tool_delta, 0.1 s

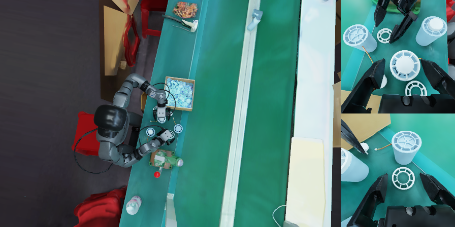R 1 1412 162, 59 66 47, 62 0 -78, 69. L -51 1385 258, 1 72 -69, -100 0 -1, 75. Camera 1432, 0 98 21, 100 0 0

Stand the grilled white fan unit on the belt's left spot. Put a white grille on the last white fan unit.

R500499500500500500499 L490502505497492501501
